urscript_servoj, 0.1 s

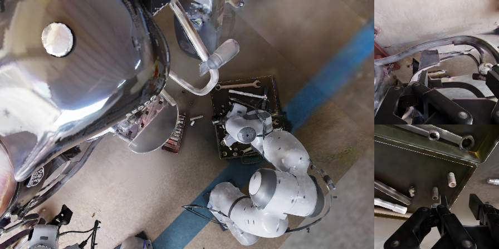R joints -88 15 41 -145 -123 189 80, 387 -455 54, 43 -3 -90, 9 100 1, 41. L joints 4 -62 8 -160 3 126 6, 348 323 367, 47 1 -88, -2 100 0, 89. Camera 314 -201 1399, 8 -6 -100, -50 -87 1
servoj([-1.5376, 0.2631, 0.7178, -2.5343, -2.1529, 3.3044, 1.3966]) # right
rq_move(137) # right
servoj([0.0756, -1.0892, 0.1326, -2.7930, 0.0533, 2.1940, 0.1047]) # left
rq_move(1) # left

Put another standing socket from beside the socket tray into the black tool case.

servoj([-1.7142, 0.2475, 0.9989, -2.5824, -2.1171, 3.2582, 1.5503]) # right
